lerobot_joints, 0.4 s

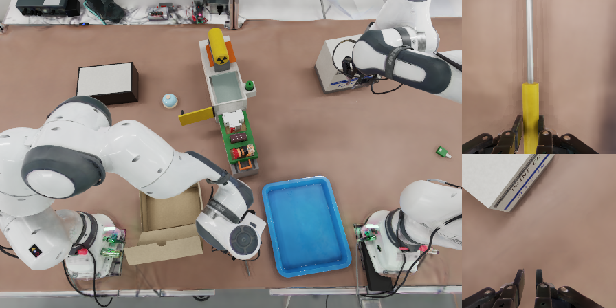R joints -32 -13 46 -134 10 125 47, 468 -392 254, 0 0 -100, -61 -79 0, 15. L joints -47 35 -46 -127 46 145 -140, -47 -9 30, 1 -1 -100, 23 -97 2, 18. Camera -86 18 1053, 35 1 -94, -1 -100 -1
{"right_j1.pos": -32.2, "right_j2.pos": -12.9, "right_j3.pos": 46.2, "right_j4.pos": -133.6, "right_j5.pos": 10.4, "right_j6.pos": 125.2, "right_j7.pos": 47.0, "right_grip.pos": 18, "left_j1.pos": -47.2, "left_j2.pos": 35.3, "left_j3.pos": -45.5, "left_j4.pos": -126.8, "left_j5.pos": 46.4, "left_j6.pos": 145.0, "left_j7.pos": -139.8, "left_grip.pos": 21}

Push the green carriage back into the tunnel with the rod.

{"right_j1.pos": -32.2, "right_j2.pos": -12.9, "right_j3.pos": 46.2, "right_j4.pos": -133.6, "right_j5.pos": 10.4, "right_j6.pos": 125.2, "right_j7.pos": 47.0, "right_grip.pos": 17, "left_j1.pos": -29.0, "left_j2.pos": 21.4, "left_j3.pos": -62.2, "left_j4.pos": -133.3, "left_j5.pos": 35.1, "left_j6.pos": 148.8, "left_j7.pos": -129.8, "left_grip.pos": 0}
